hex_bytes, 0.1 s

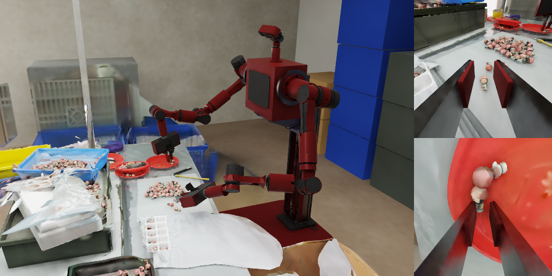R -217 850 1971, 15 98 13, -78 20 -59, 17. L -114 791 1411, -74 43 52, 57 0 82, 24. Camera 868, 0 34 94, 100 0 0

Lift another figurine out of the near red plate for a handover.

800800800800800800D1C800800800800800800C18
